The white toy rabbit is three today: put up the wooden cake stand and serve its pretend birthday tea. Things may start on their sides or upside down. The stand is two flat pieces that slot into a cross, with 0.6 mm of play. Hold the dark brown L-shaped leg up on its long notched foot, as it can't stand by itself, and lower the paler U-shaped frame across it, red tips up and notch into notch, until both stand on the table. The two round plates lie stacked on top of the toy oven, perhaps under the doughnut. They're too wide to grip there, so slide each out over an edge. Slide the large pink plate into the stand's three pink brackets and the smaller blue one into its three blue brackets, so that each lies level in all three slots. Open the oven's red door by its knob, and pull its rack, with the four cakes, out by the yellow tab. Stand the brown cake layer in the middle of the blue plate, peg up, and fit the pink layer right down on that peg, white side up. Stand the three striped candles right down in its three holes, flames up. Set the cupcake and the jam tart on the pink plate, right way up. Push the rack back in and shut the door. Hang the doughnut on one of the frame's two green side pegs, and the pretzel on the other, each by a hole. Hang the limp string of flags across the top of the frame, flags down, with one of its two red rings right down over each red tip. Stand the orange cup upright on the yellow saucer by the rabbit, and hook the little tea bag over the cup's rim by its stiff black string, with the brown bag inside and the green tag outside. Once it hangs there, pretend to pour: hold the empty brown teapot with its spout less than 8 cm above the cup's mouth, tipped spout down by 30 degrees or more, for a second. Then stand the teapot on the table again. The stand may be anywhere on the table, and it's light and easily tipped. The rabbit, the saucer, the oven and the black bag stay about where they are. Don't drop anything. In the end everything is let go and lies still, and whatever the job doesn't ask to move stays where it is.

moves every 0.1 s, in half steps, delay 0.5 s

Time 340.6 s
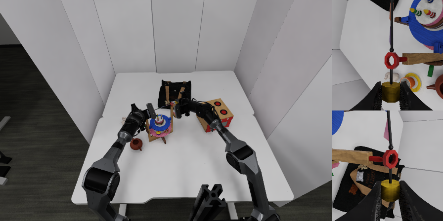C547 R513672428448545572479411540019 L461672401491569572533570437019

hold
hold
hold
hold
hold
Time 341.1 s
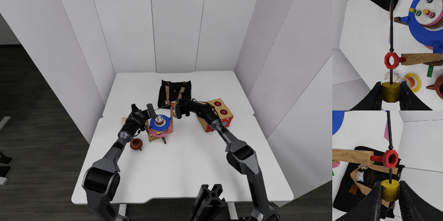C547 R513672428448545572479411540019 L462673401491569572533570437019

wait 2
R499506502 L500506500
R499512502 L500512500
R497518501 L500518500
R497520501 L500518500
R497520501 L500518500
R497520501 L500518500
R497514501 L498512499
R498508499 L497508501
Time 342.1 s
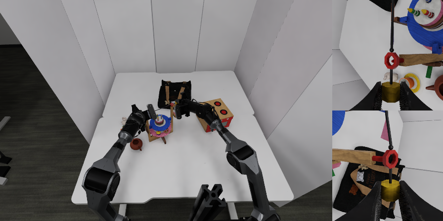C547 R513674428448545572479411540019 L462674401491569572533570437019

hold
hold
hold
hold
R498502499498500499523 L498502499498498499524
